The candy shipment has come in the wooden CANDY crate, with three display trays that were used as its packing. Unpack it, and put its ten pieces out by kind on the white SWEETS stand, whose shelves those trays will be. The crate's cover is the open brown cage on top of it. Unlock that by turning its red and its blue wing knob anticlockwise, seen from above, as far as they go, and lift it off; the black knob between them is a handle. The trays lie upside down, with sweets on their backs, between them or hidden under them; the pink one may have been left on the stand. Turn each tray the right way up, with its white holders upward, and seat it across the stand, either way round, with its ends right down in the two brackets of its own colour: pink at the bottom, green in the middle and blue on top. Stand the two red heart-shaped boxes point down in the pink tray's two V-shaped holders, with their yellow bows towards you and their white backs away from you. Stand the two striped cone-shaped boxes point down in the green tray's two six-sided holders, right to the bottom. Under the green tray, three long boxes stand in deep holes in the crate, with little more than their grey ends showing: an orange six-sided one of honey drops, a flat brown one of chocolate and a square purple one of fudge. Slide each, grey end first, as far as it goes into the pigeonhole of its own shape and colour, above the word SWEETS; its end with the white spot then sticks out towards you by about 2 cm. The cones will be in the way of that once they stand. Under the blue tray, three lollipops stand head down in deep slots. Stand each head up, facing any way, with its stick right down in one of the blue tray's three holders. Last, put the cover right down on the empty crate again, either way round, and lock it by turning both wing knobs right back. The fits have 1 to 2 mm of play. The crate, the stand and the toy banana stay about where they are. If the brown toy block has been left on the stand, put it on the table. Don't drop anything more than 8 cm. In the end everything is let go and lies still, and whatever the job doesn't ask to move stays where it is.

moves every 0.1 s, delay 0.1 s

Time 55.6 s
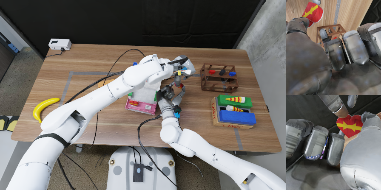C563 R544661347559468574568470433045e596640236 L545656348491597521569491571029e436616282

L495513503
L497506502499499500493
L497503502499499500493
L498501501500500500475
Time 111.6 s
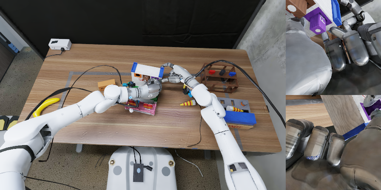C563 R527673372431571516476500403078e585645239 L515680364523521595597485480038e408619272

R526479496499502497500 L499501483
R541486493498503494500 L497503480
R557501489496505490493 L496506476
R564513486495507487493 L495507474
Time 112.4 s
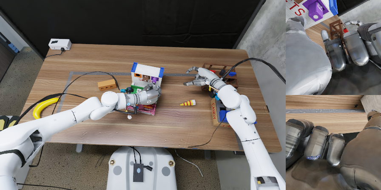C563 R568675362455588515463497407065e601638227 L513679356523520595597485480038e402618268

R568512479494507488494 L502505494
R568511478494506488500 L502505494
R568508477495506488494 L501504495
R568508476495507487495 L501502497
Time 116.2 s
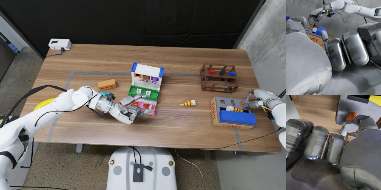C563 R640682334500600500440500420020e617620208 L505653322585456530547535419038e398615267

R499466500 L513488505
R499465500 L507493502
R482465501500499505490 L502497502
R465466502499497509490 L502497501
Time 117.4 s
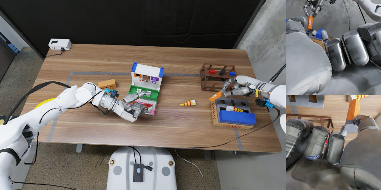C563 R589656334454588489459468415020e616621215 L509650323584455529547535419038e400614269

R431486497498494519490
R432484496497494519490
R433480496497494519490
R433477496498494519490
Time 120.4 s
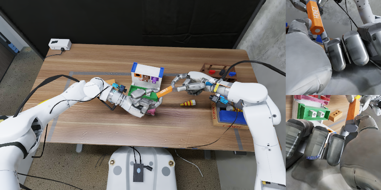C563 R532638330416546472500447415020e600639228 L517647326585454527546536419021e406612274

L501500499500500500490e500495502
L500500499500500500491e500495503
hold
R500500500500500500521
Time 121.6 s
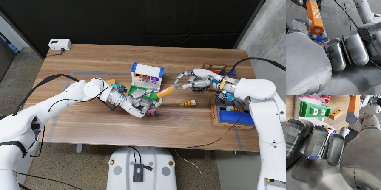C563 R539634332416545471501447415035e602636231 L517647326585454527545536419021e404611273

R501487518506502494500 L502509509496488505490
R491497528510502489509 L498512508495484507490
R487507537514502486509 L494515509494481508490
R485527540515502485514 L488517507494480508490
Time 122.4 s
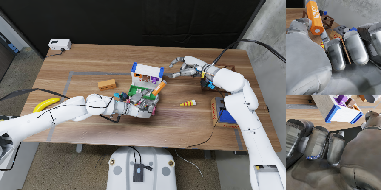C563 R533652361439579500480485403064e597636240 L510660335564479574575539447021e388605262

R486550537513502485513 L466520497493477509490
R486542523508501490508 L461527506493478509490
R488537511503501496500 L458532515493478509490
R493527504 L462532526494481508490
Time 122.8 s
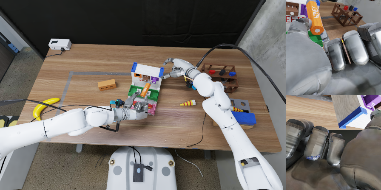C563 R528668372451586513476501403078e591639244 L493671340536495593583546470021e385604258

R496520501 L473527530496486506490
R500511500499500500493 L489515530498492503490
R500506500499500500493 L501507525499497501490
R501503500500500500474 L506501513
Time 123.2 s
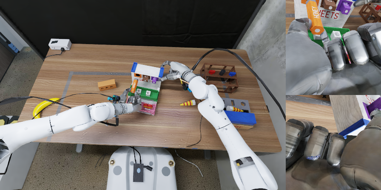C563 R527673373451586512476500403074e589640244 L486679351523500597584550480021e387606261

R501502500500500500477 L504499505
R501502500500500499488 L503500500
R501502500500500499488 L502500501
R501502499500500499488 L502500501
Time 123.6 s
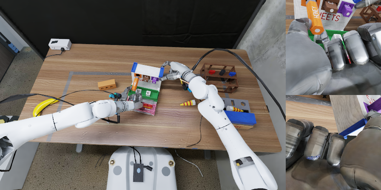C563 R527673373451586513476501403064e589640244 L487679352524500597584550480021e389606263

R501502499
R501502500
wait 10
L500500501500500497490
L500500502499500494490
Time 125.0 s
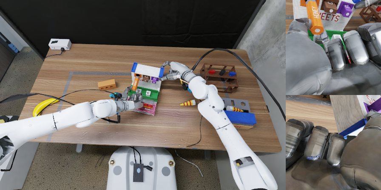C563 R527673373452587513476501403064e589640244 L488678352524499597585548479021e389607262

L496503503498500493490
L493504503499499493490
L494504504499499497490
L495505503
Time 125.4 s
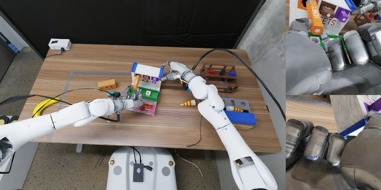C563 R527673373452587513476501403064e589640244 L487678353524499597589540478021e388607261

L499501504
L501499505
L501499505
L501499505
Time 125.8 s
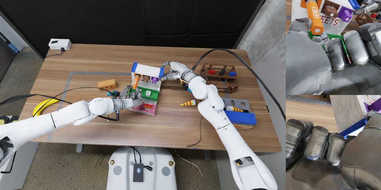C563 R527673373452587513476501403064e589640244 L487679355524499597589541478021e389608262

L502499505
L502499506
L502500507
L502500508
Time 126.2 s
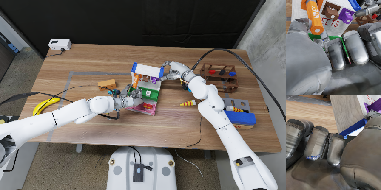C563 R527673373452587513476501403064e589640244 L488679357524499597589541478021e390608263

L501500505
L501500502
hold
hold
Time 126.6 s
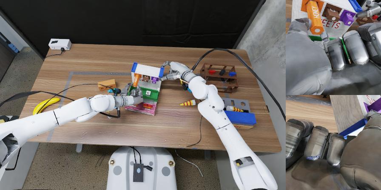C563 R527673373452587513476501403064e589640244 L488679358524499597589541478021e391608264

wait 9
L500500504
L501500507
L502500510
L503499512
L503499514
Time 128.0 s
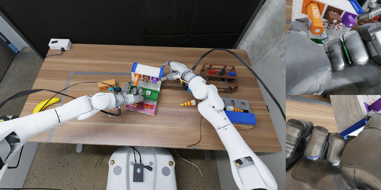C563 R527673373452587513476501403064e589640244 L489679361524500597589541478021e393609265

L503499515
R498502498 L501499511
R495502496 L498498508
R493501495 L496498506
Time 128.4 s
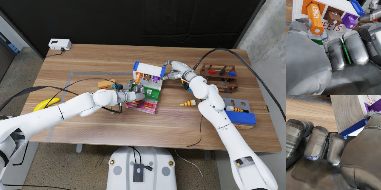C563 R529673374453587514474502403064e589640244 L491679364525500597589540477021e394609267

R493501495 L496498505
R493502495 L496498505
R493502495 L496498505
R493501495 L496498505
R493501495 L496498505
R493502495 L496498505
R493502495 L496498505
R493501495 L496498505
R493501495 L496498505
R493502495 L496498505
R493502495 L495498500
R493501495 L494498496
R493501495 L493499492
R494502495 L492501489
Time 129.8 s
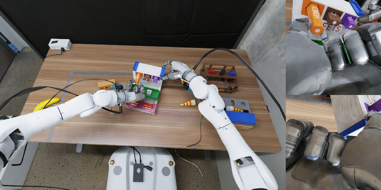C563 R529673374453587514475502403064e589640244 L490678362525499597589540478021e393609266

R495502496 L493501493
R497501498 L495502496
R497501498 L496502499
R498501498 L497502499
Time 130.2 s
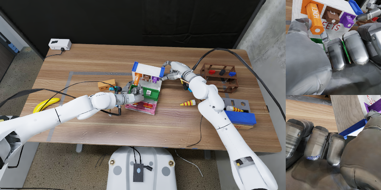C563 R528673373452587513476501403064e589640244 L489679360524499597589540478021e392608265

R498501498 L497502500
R498501498 L497502500
R498501499 L497502500
R498501499 L497502500
R498501499 L498501500
R498501499
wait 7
L499500500501500503490
L500500500502501507490
L501499501502501508490
L504496502501501506490
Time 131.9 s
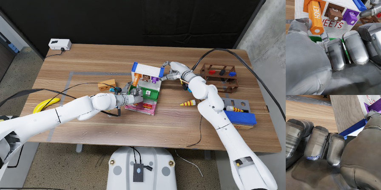C563 R527673373452587513476501403064e589640244 L487680360524500597585548479021e392608266

L505496504501501503490
L506496506
L506497508
L507496510
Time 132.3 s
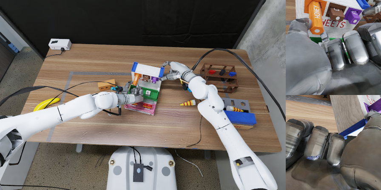C563 R527673373452587513476501403064e589640244 L488680362524500597584550479021e394607267

L507496511
L508495514
L507495512
R499501499 L500500500500500500490
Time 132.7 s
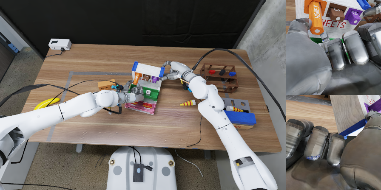C563 R527673373452587513476501403064e589640244 L488680362525501597584550478021e394607268

L500500500
hold
hold
hold
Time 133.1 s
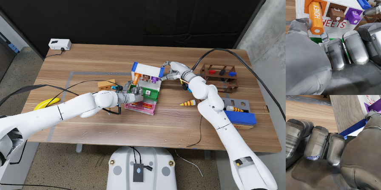C563 R527673373452587513476501403064e589640244 L487680362525501597584550478021e394607268

hold
L502498499498499500490
L502497498496497501490
L503496497495497501490
R502501500 L505495497495497500490
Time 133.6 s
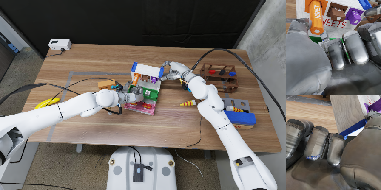C563 R527673373452587513476501403064e589640244 L487680361521506598584550479021e394606268

R502501500 L505496499
R502501501 L504497500
R502501501 L504498500
R502501500 L504498500
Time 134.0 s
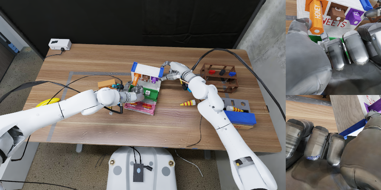C563 R527673373452587513476501403064e589640244 L488679361519509598584550479021e395605269

R502501501 L504498500
R502501501 L504498500
R502501500 L504498500
R502501500 L503498500
R502501501 L503498500
R502501501 L502498500
R502501501 L502498500
R502501500 L502499500
R502501500 L502499500
R502501501 L502499500
R502501501
R502501500
R502501501
R502501501
R502501501 L500499499498499501490
R502501501 L500499499495498501490
R502501500 L501500500496499500490
R502501500 L500501501
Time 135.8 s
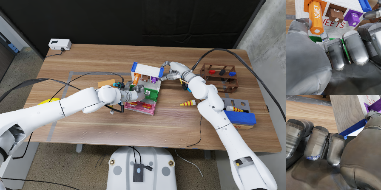C563 R527673373452587513476501403064e589640244 L488678361518512598584549478021e396605270

R502501501 L500501501
R502501501 L500501501
R502501501 L500501502
R502501500 L501502502
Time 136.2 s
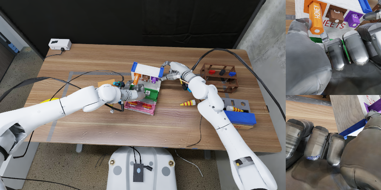C563 R527673373452587513476501403064e589640244 L488678362518513598584549478021e396604271

R502501500 L501501502
R502501501 L501501502
R502501501 L500501501
R502501501
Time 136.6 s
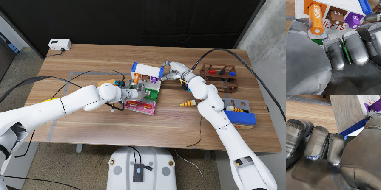C563 R527673373452587513476501403064e589640244 L489678363518513598584549478021e397605271

R502501501
R502501500
R502501501
R502501501
R502501500
R502501500
R502501501
R502501501
R502501501
R502501501
R502501501
R502501501 L500502501501500500490
R502501501 L500502501502501500490
R502501501 L500502503
R502501501 L500501503
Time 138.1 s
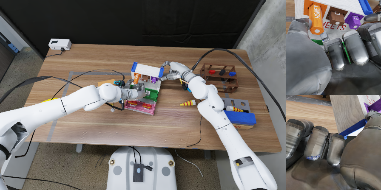C563 R527673373452587513476501403064e589640244 L489678364519511598584549478021e397605271

R502501500 L501501505
R502501500 L501501506
R502501501 L501501506
R502501501 L501500506
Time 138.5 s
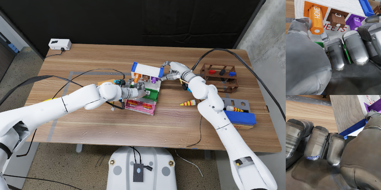C563 R527673373452587513476501403064e589640244 L489679365519511598584549478021e398605272

R502501501 L501500506
R502501501 L501500506
R502501500 L501500504
R502501501
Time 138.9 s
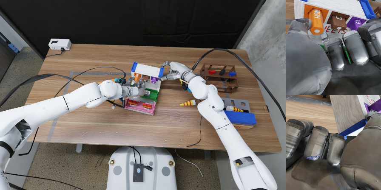C563 R527673373452587513476501403064e589640244 L490679367519512598584549478021e399605273

R502501501
R502501501
R502501501
R502501501
R502501501
R502501501
R502501500
R502501501
R502501501
R502501501
R502501501
R502501500 L500500502
R502501501 L500500504
R502501501 L501500505
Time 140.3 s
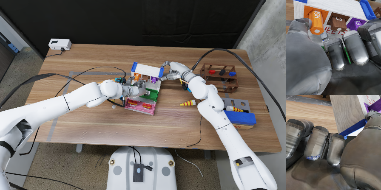C563 R527673373452587513476501403064e589640244 L490679368519511598584549478021e400605273

R502501501 L501500506
R502501501 L502500506
R502501501 L501500505
R502501501 L501500504
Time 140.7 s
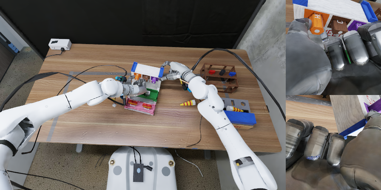C563 R527673373452587513476501403064e589640244 L490679370519511598584549478021e401605274

R502501501 L501500503
R502501500 L501500502
R502501500
R502501501
